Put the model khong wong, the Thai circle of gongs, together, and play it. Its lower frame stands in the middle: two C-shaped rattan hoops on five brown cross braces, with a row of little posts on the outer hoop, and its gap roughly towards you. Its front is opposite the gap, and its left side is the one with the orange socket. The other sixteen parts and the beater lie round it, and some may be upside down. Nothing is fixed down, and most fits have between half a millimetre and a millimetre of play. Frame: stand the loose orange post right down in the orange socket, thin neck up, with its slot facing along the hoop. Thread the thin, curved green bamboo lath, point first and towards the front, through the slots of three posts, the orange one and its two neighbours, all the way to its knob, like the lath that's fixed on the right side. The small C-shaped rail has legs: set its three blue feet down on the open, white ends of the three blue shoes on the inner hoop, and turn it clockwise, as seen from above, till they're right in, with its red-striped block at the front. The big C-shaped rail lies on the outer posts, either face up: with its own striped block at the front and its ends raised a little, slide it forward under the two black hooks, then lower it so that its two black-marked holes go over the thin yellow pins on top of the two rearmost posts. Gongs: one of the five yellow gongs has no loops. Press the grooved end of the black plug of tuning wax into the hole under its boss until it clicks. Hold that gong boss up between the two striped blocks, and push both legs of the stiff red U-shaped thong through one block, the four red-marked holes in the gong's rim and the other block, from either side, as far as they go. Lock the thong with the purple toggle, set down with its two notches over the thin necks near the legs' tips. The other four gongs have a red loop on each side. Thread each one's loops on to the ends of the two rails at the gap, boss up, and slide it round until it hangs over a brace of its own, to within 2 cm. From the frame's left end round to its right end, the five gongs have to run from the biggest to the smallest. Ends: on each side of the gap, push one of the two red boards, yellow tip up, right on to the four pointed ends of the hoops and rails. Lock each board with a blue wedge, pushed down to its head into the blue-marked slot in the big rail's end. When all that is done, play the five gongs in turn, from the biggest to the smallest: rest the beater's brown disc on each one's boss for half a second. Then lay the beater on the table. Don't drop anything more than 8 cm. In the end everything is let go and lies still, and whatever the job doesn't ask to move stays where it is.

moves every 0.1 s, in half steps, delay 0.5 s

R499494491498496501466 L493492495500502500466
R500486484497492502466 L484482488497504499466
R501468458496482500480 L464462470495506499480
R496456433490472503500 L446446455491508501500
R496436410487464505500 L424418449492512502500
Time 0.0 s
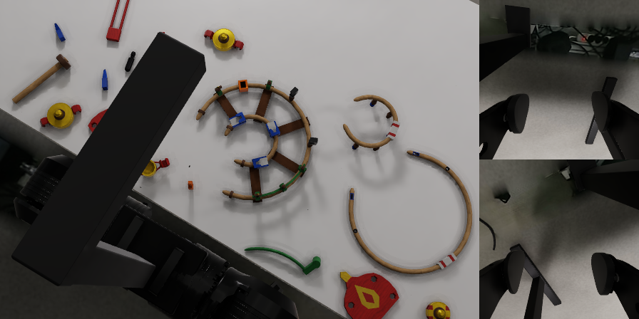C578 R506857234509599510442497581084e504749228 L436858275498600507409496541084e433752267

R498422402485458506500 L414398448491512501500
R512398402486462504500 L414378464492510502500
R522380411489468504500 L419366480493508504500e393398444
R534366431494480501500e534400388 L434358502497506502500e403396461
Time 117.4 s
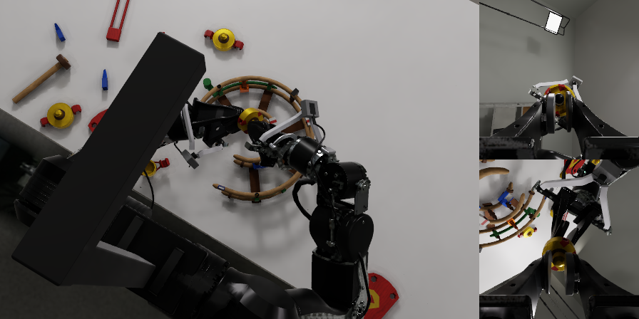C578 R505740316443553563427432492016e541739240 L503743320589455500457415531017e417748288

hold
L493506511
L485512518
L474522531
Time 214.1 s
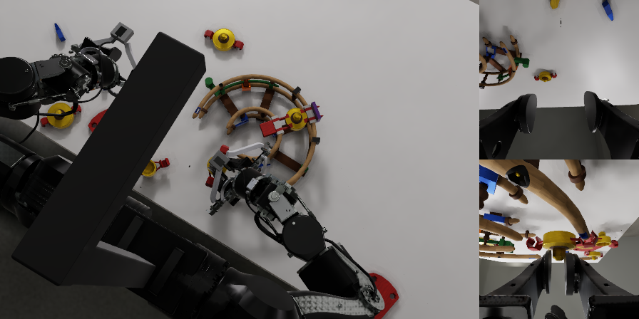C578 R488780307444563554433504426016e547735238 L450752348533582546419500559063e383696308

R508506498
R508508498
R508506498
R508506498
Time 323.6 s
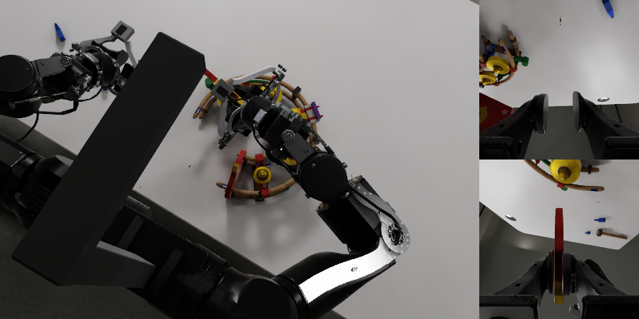C578 R491744332451564559437521425010e552718266 L451751349534582546419500559032e383695309

R483498471482488489492e484486528
R488496475485490490492e487488521
R490496483489494493492e489490518
R492496491495496496492e493494511
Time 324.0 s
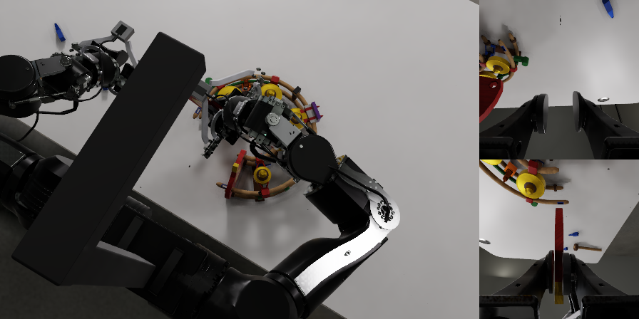C578 R485746324453579539444507418010e549716273 L451751349534582546419500559032e383695309

R496498498e497496506
hold
hold
hold
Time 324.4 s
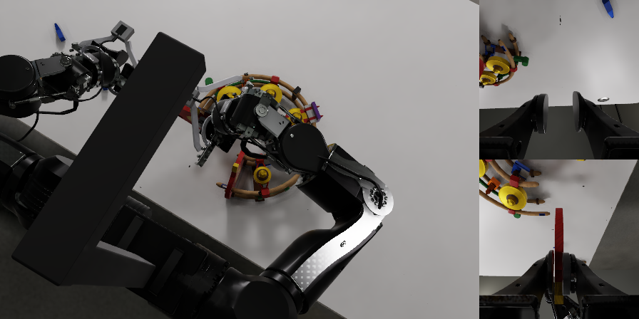C578 R483747319457586527449501414010e546714277 L451751349534582546419500559032e383695309

hold
hold
hold
hold
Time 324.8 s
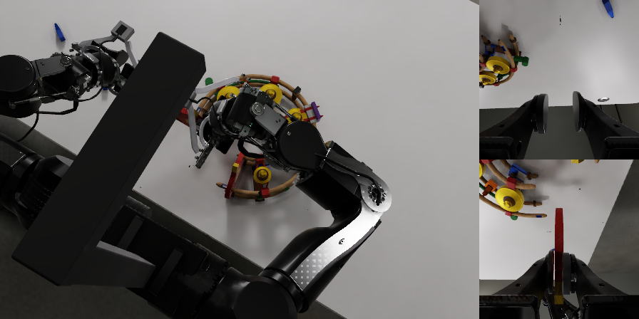C578 R483746318457587526450501414010e546714278 L451751349534582546419500559032e383695309

R498510501
R498522501
R500548500
R501570497e497532479
R502596492
R503610494
R504610491494502501492
R500600488494502501492e463570457
R501578497e463560464
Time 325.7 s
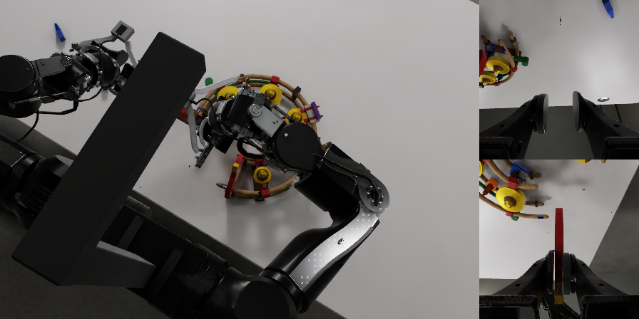C578 R482753319457586527451503413010e545717277 L451751349534582546419500559032e383695309

R496562500493504504492
R498530508
R507508517
R505498513
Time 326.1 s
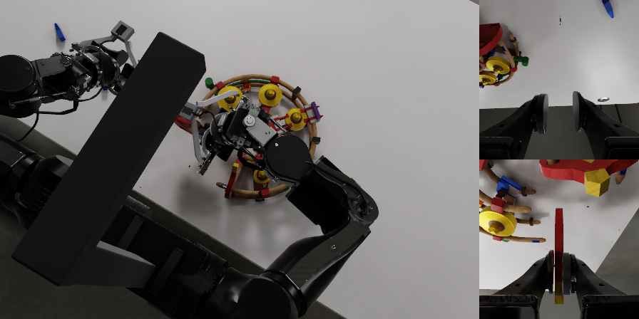C578 R484772320458587527452504412010e542724272 L451751349534582546419500559032e383695309

R503496510
R499498503
Re496508493
hold
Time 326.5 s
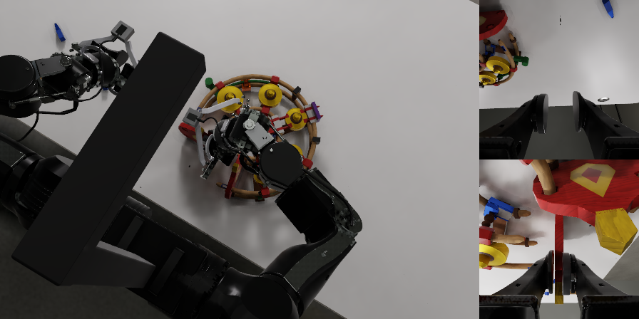C578 R484781320458587524451500413010e538730269 L451751349534582546419500559032e383695309

hold
R500504496
hold
hold
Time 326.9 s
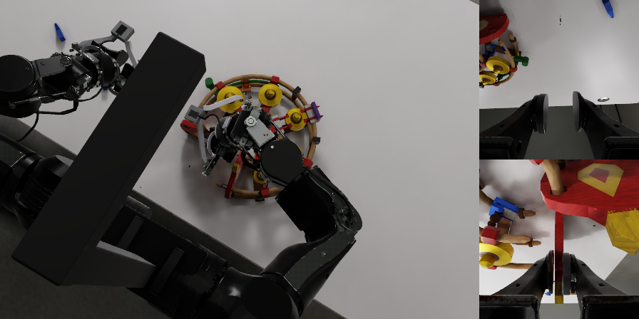C578 R484780321458587525451501413010e538730270 L451751349534582546419500559032e383695309

hold
hold
hold
R502500499499500498492
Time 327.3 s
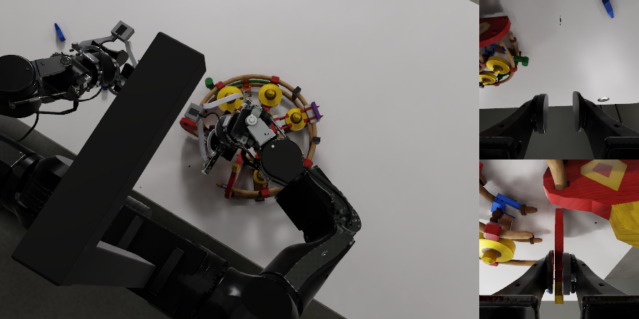C578 R484779322457587525450500413010e537730270 L451751349534582546419500559032e383695309

R504502495497500495492
R502502496
R501500497498498497492
hold
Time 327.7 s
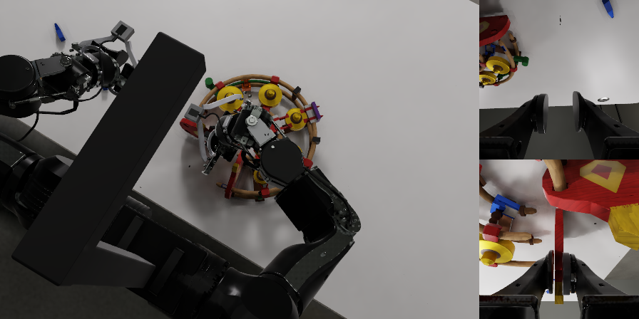C578 R484780322457587525450500413010e537730269 L451751349534582546419500559032e383695309

hold
hold
hold
hold
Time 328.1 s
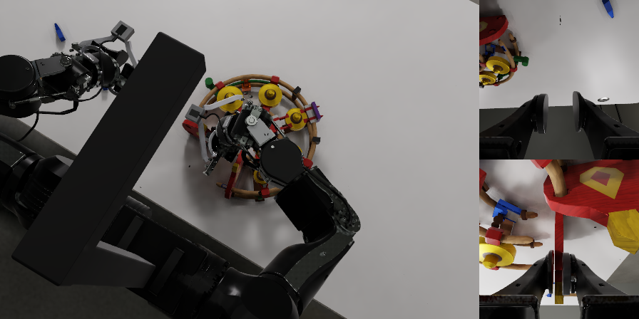C578 R485780321460588524450501413010e537730269 L451751349534582546419500559032e383695309

hold
hold
hold
R503500501502500499492
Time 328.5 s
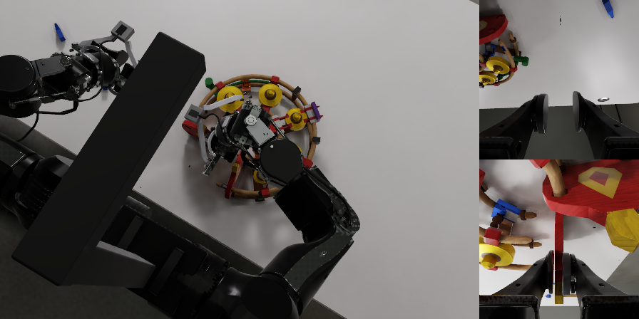C578 R485780321460588523450500413010e537730270 L451751349534582546419500559032e383695309

R504500502503500501492
R507500508
R510500513
R511502515
R510502513
R504502511
R503502510
R503502510
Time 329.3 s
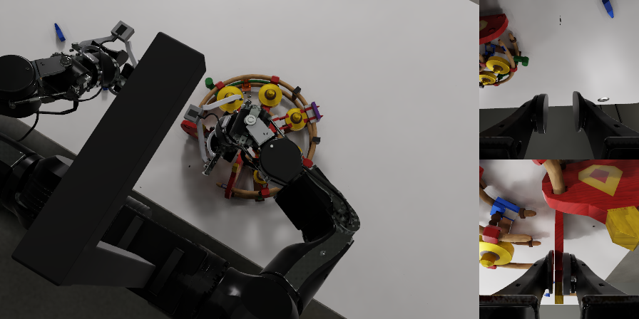C578 R485780321459588523451500413010e537730270 L451751349534582546419500559032e383695309

R505502509
R504500511
R505498513
R507496517
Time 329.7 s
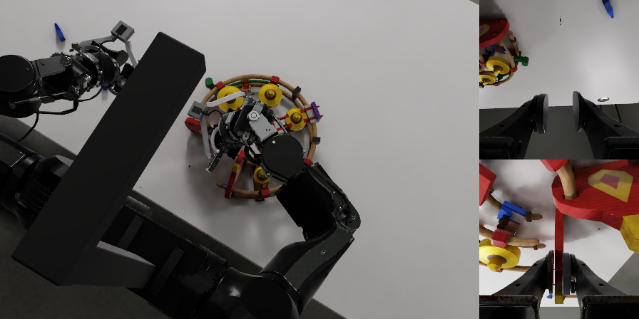C578 R487781323459588523451500413010e537729271 L451751349534582546419500559032e383695309

R508496518
R506496515
R505498509
R503498505
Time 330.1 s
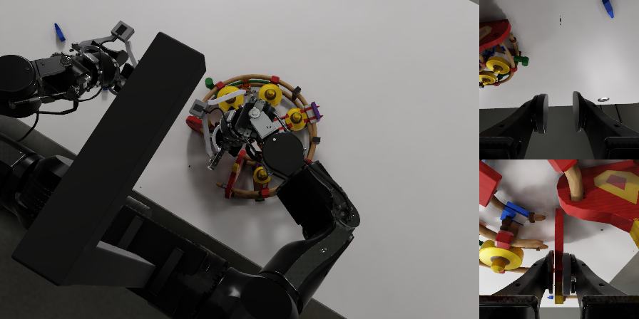C578 R487781324460589523451500413010e537729272 L451751349534582546419500559032e383695309

R502498503
hold
hold
hold
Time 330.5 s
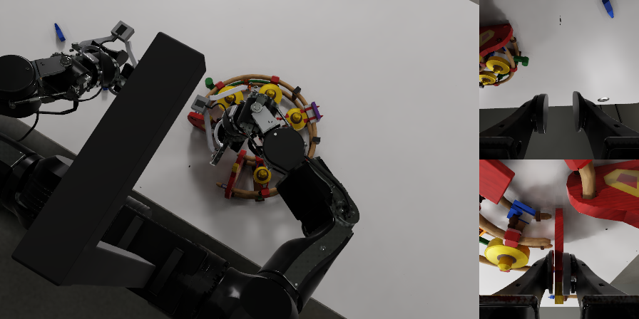C578 R488781326459589523452500412010e536728273 L451751349534582546419500559032e383695309

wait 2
R502500503
R504498507501500497492
R507498512
R507498517
R509498520
R508498518
R510496517
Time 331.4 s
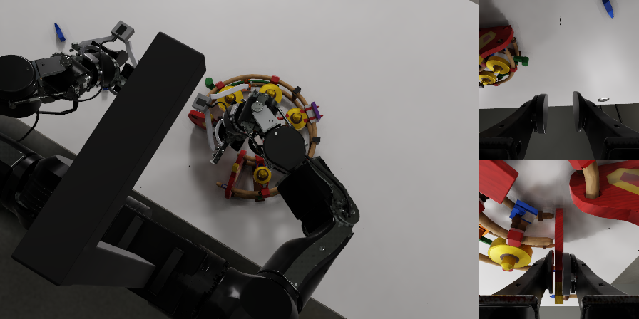C578 R489781327460588524451501413010e536728273 L451751349534582546419500559032e383695309

R512496521e502484515
R511496519504504495492e504486514
R509496516504502495492
R507496512504502495492
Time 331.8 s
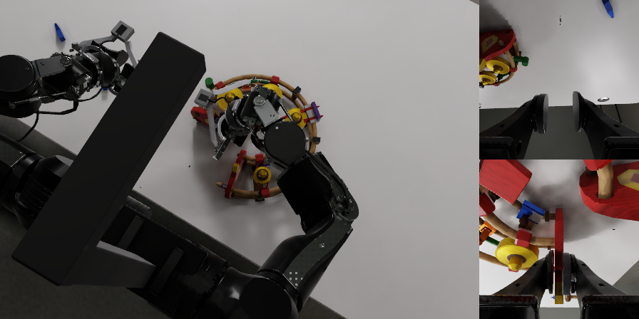C578 R490781329459589522452500412010e536727275 L451751349534582546419500559032e383695309

R507496512
R507496512
R507496512
R506496510
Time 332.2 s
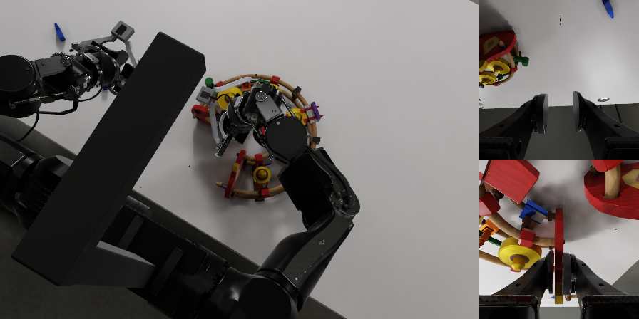C578 R490781330459589522453499412010e536726276 L451751349534582546419500559032e383695309

R507496508
R506496506
R505496504
R503496501
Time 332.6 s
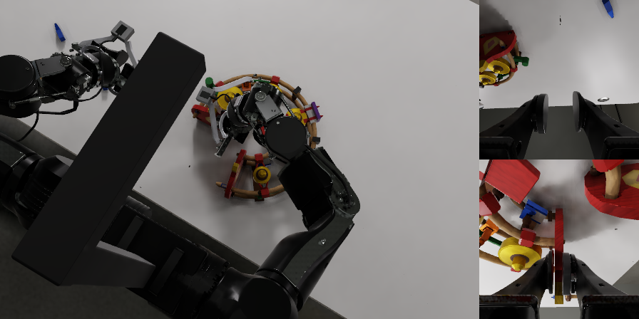C578 R490781330459589522452500412010e536725276 L451751349534582546419500559032e383695309

hold
hold
hold
R496498498498504501492
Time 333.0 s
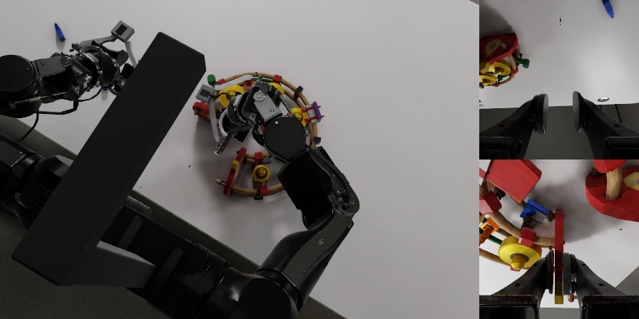C578 R491781331461589524451502413010e536725277 L451751349534582546419500559032e383695309

R494500497499508498492
R496500500499506498492
R495500499
R496500500
R498500504
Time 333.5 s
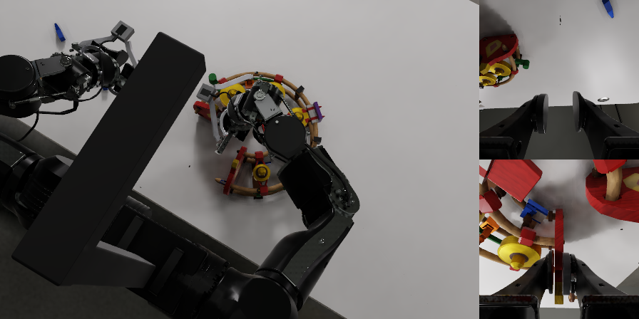C578 R491781332461589524451502413010e536725277 L451751349534582546419500559032e383695309

R498500504
R497500502
hold
hold
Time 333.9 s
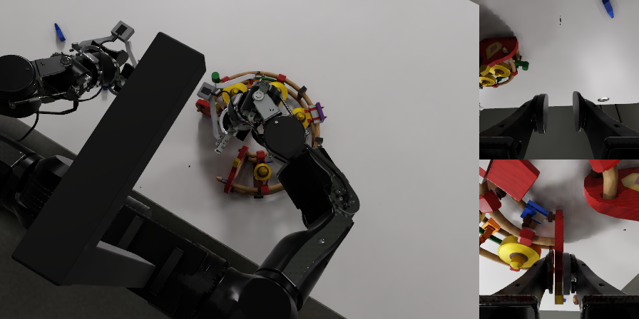C578 R492781332464590525448503414010e536725277 L451751349534582546419500559032e383695309

hold
hold
R498500501501502502516
R498500501501502502516
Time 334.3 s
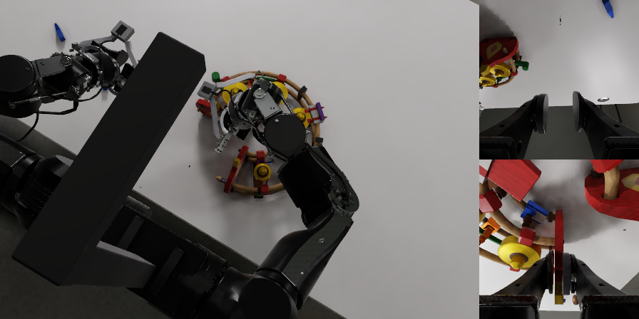C578 R492781332464590524449502414010e536725277 L451751349534582546419500559032e383695309

R496502498499500503511
R495514487
R495512487
R497508490
R498506492
R504494491497498499500
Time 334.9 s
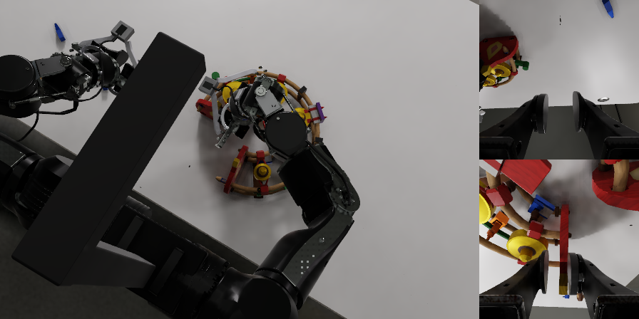C578 R493779335464589527447505415024e536724278 L451751349534582546419500559032e383695309

R512482488
R521458488501498497500
R532444488
R543424498512500493476
R552416502519500489476
R562402503523498484490
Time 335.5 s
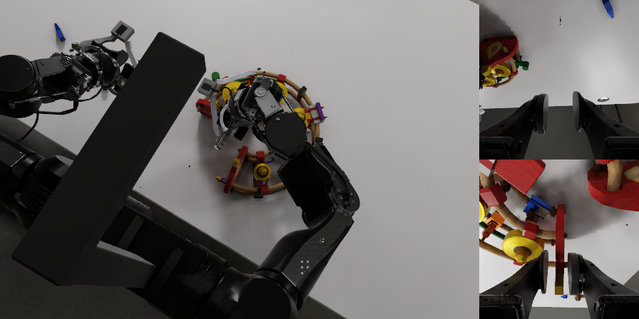C578 R491778332462589525449502414024e538724277 L451751349534582546419500559032e383695309

R569390504527496479500
R562404503539502468500
R551424500547508458500
R494496494541514467500e492520493
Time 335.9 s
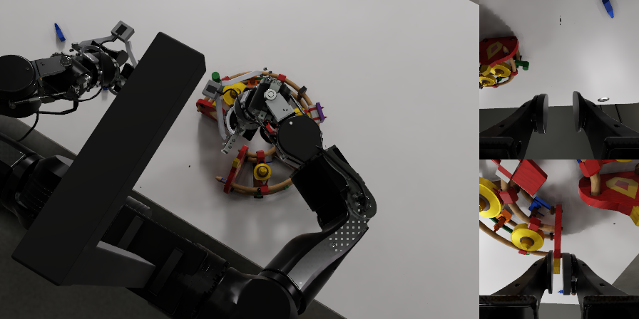C578 R497766329466590528450508414000e544719275 L451751349534582546419500559032e383695309

R447560489532518479500e448570498
R415606478510514494500
R403618473500512507500
R419616480495512507500
